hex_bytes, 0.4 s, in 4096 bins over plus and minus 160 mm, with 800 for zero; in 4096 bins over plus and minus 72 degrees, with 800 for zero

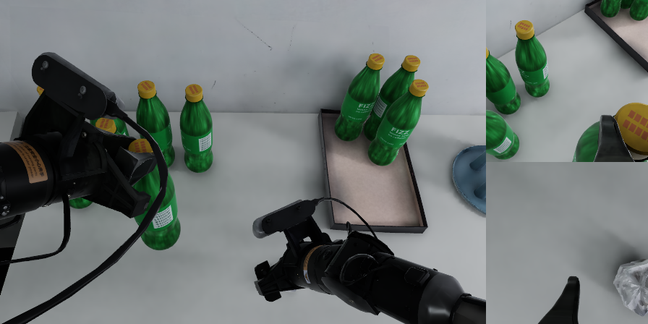R 95 623 229, -23 91 35, 88 4 47, 76. L -98 368 255, 46 64 61, 79 0 -61, 27. Camera 721, 4 83 56, 100 -5 0

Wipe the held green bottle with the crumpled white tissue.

7F58037F47FE7FF7FA41C7FB8008157FF7F37FDFFF
